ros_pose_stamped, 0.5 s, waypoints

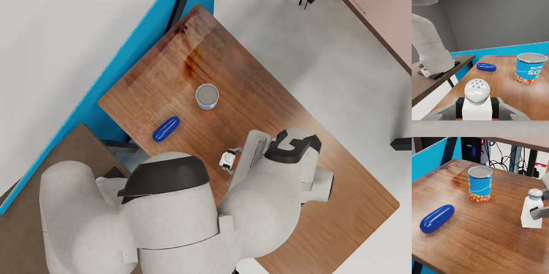R 331 -135 88, -46 73 -50, 88 44 -17, 33. Camera 295 -78 1015, 3 4 -100, 74 -68 0
pose: {position: {x: 0.3309, y: -0.1347, z: 0.0880}, orientation: {x: -0.494, y: -0.713, z: -0.195, w: 0.458}}
gripper: {position: 0.0333}

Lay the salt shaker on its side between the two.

pose: {position: {x: 0.3227, y: -0.1189, z: 0.0974}, orientation: {x: -0.648, y: -0.615, z: -0.074, w: 0.443}}
gripper: {position: 0.0281}
